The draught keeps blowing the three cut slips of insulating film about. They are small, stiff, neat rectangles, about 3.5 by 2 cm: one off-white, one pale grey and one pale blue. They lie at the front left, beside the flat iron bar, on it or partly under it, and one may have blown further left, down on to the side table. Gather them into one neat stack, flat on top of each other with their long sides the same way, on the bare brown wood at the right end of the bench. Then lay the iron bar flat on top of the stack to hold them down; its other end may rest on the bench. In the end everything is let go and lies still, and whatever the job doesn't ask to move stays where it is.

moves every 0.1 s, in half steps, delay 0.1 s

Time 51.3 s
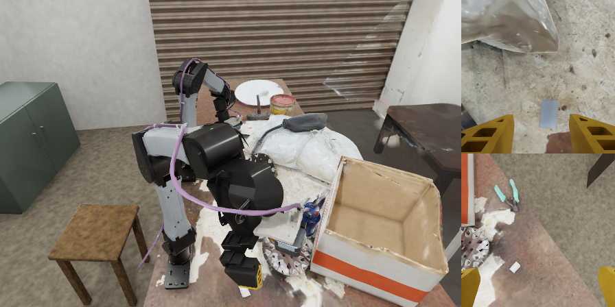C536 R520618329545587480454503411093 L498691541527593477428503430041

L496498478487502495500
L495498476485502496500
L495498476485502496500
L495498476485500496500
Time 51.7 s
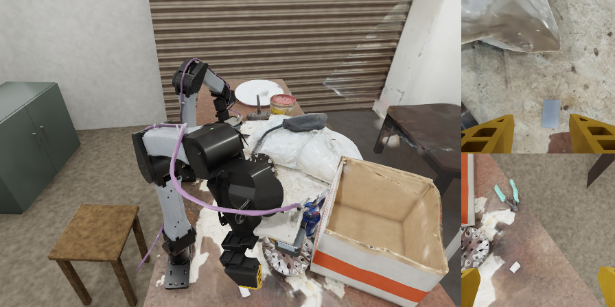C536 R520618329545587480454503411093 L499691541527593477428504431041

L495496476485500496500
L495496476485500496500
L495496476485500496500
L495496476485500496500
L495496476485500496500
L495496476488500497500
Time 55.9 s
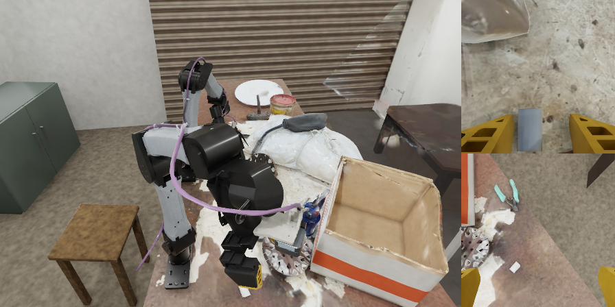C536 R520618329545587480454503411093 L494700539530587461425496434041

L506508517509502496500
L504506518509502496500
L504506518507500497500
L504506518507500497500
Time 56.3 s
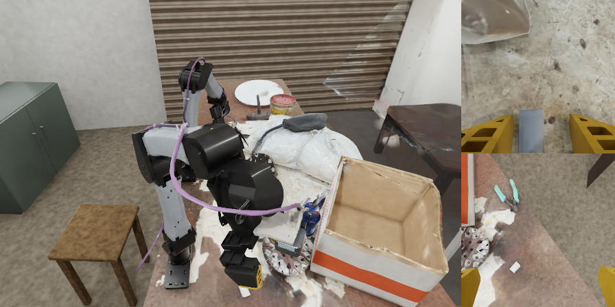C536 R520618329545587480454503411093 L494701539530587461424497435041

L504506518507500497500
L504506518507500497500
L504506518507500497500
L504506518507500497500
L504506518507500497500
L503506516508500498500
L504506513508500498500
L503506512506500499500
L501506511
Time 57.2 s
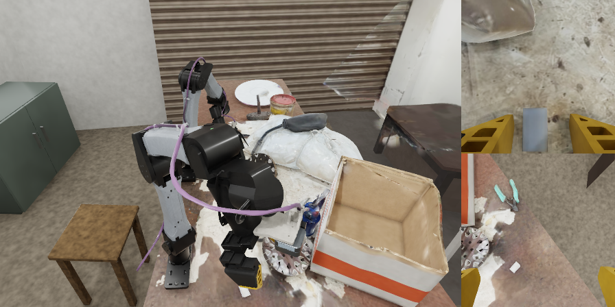C536 R520618329545587480454503411093 L495701540532587462424499435041

L500506509
L500506509
L500506509
L500506509
L500506509
L500506509
L500506509
L499506507
L499506507
L498504505
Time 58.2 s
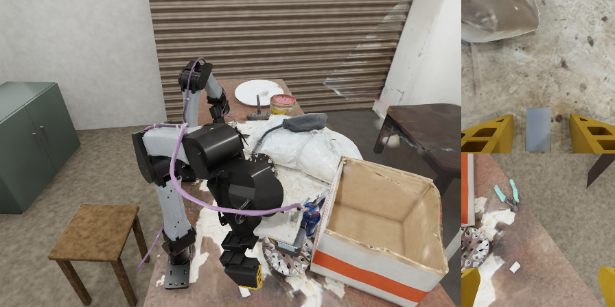C536 R520618329545587480454503411093 L495701540532587463424500435041

L498504505
L498504505
L498504505
L498504505
L498504505
L498504505
L498504505
L498504505
L497504504
L497506504
L497510504
L497508504502502504495
L496508502502502504495
L496508502502500504494
L496508502502500504494
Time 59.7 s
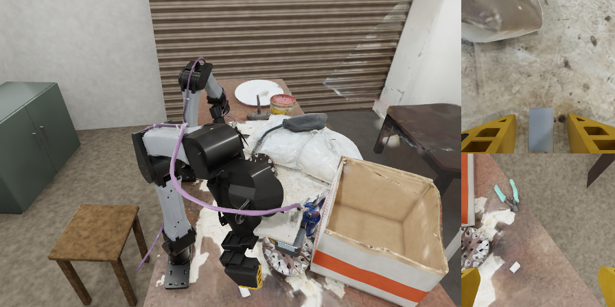C536 R520618329545587480454503411093 L496701540533587463424501434036

L496508502502502504494
L496508500502502504494
L496508500502502504494
L496508500500502504494
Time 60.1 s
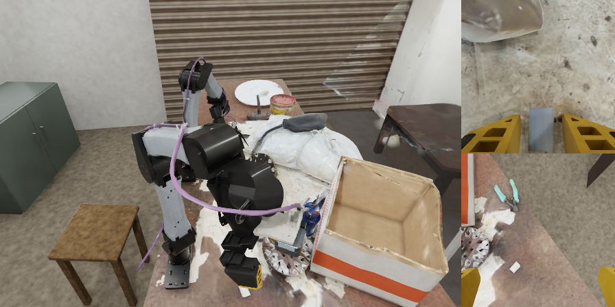C536 R520618329545587480454503411093 L496701540533587463424501434028

L496508500502502504494
L496508500502502504494
L496508500502502504494
L495508498502502504494
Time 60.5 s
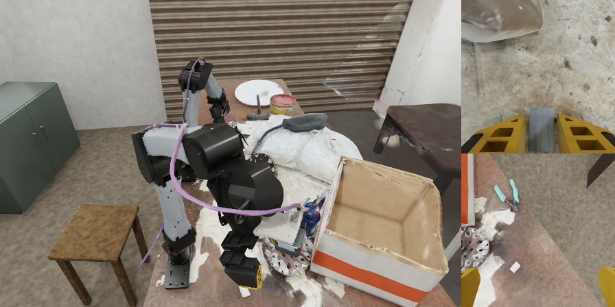C536 R520618329545587480454503411093 L496701540533587463425501434020

L493508499502502504494
L495508498500502504495
L495508498500502504495
L495506498502502504507
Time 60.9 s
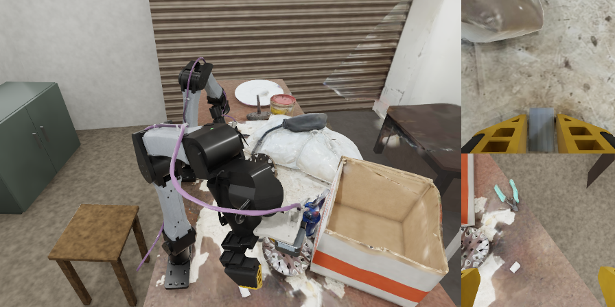C536 R520618329545587480454503411093 L496701540533587463425501434020

L496502500
L496504500
L496504500
L496504500
L495504503
L496504502
L495504503
L495504503
L496504502
L496504502
L496504502
L496504502
L496504502
L496504502
L496484502
L495464503
L496438487
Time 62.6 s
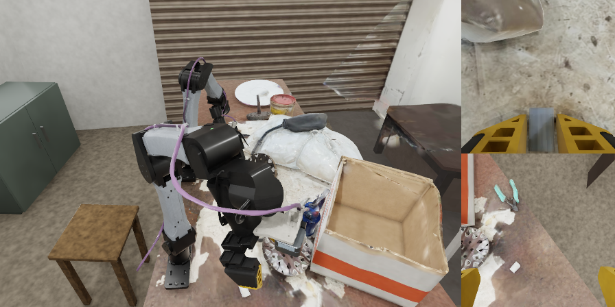C536 R520618329545587480454503411093 L496701541533587463424501434020

L497412470
L499394420499504503500
L500390377495506504500
L497406330488510508500
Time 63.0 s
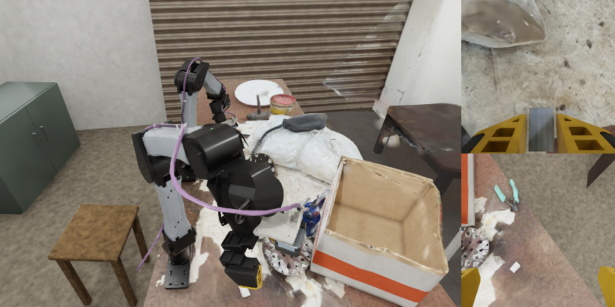C536 R520618329545587480454503411093 L497692540533590471423508437020

L486426302483510511500
L481442296480508514500
L480450299483504515500
L481458305483500515500
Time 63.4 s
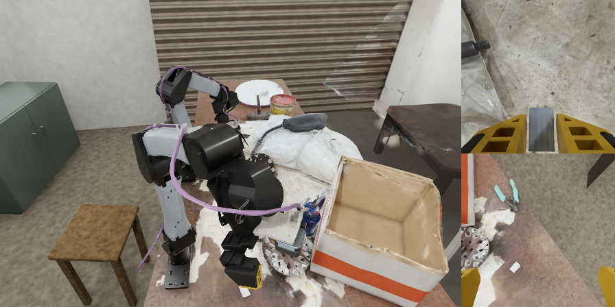C536 R520618329545587480454503411093 L500682514530590469415511448020

L477464311486496516500
L475470321489492519500
L480474332494488519500
L493476343496484515500
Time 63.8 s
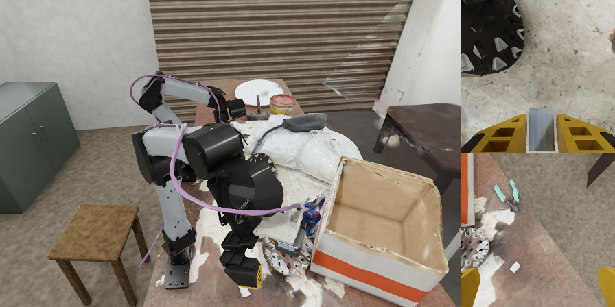C536 R520618329545587480454503411093 L499677483521591463408505462020

L509472349499480507500
L526464347498480501500
L538456341498484496500
L541456338497486493500
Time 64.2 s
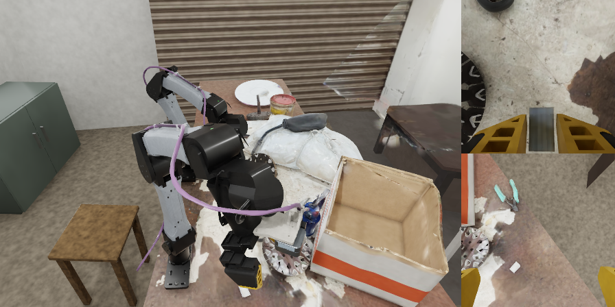C536 R520618329545587480454503411093 L496676457511593466405499468020

L539454334494490492500
L536452331493494490500
L533456330492498493500
L529462330493500495500
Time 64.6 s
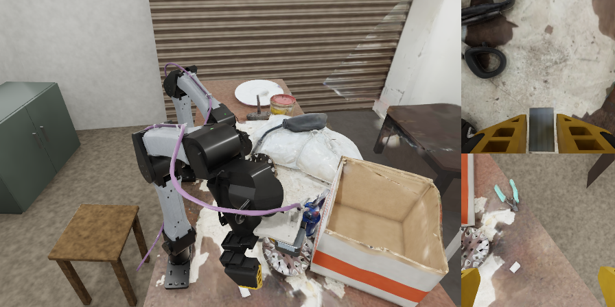C536 R520618329545587480454503411093 L500674430510594468405500470020

L525466332493498495500
L522478334491496495500
L517490338491494495500
L512512347492494497500
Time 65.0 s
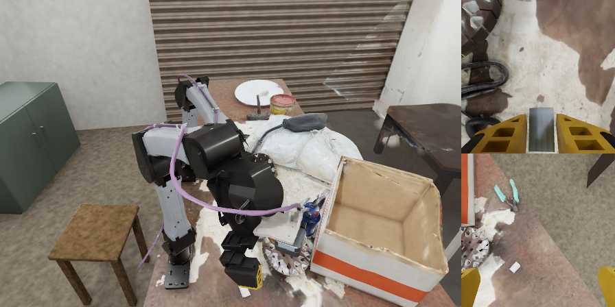C536 R520618329545587480454503411093 L505674402511593466404501472020

L514528351492494497500
L510540366493494499500
L511546377492494497500
L507540401491494495500
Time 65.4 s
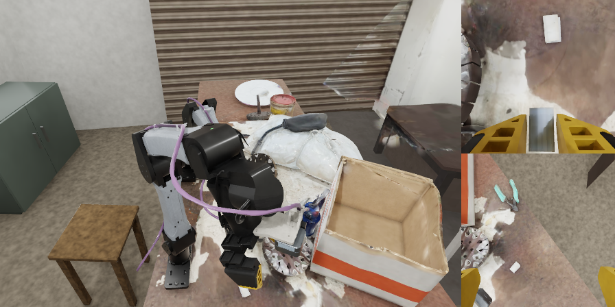C536 R520618329545587480454503411093 L508684379511593465404501472020

L505534415491496495500
L504520436491496495500
L504508445489496496500
L501492462489498496500
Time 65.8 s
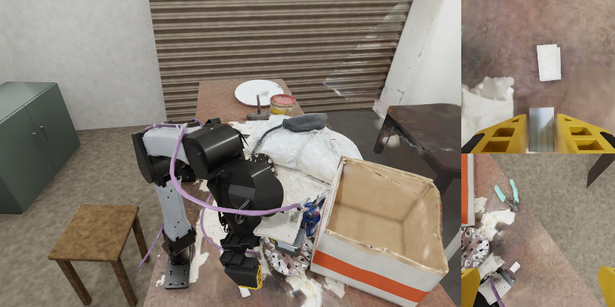C536 R520618329545587480454503411093 L509694369512593465404501471020

L501480470491498495500
L499474474491498495500
L498474477492498497500
L495478480492500497500
